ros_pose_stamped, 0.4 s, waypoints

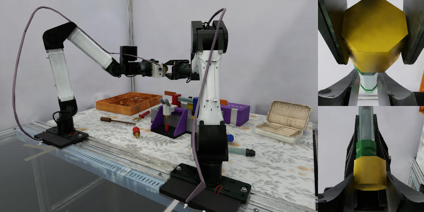R 385 72 259, 28 96 0, -2 0 -100, 35. L 421 133 262, 94 -34 -2, -2 1 -100, 21. Camera -482 -471 350, 81 53 -26, 55 -84 -1
right_pose: {position: {x: 0.3845, y: 0.0718, z: 0.2587}, orientation: {x: -0.700, y: 0.107, z: -0.091, w: 0.700}}
right_gripper: {position: 0.0348}
left_pose: {position: {x: 0.4205, y: 0.1332, z: 0.2624}, orientation: {x: -0.408, y: 0.587, z: -0.572, w: 0.402}}
left_gripper: {position: 0.0210}

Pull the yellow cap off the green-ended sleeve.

right_pose: {position: {x: 0.3768, y: 0.0632, z: 0.2653}, orientation: {x: -0.700, y: 0.095, z: -0.094, w: 0.701}}
right_gripper: {position: 0.0000}
left_pose: {position: {x: 0.4235, y: 0.1415, z: 0.2663}, orientation: {x: -0.415, y: 0.578, z: -0.569, w: 0.412}}
left_gripper: {position: 0.0000}
